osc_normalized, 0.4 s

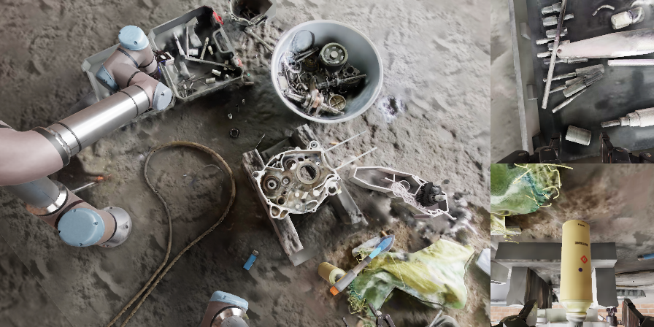R 427 -495 163, 31 85 -42, -94 34 0, 87. L 493 536 67, -6 -2 -100, 49 87 -4, 43. Camera 374 -68 1097, 14 15 -98, 71 -71 0

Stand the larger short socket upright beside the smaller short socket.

[0.000, 0.000, 0.000, 0.000, 0.000, 0.000, -0.99, 0.047, 0.042, 0.022, -0.028, 0.272, 0.658, 0.01]
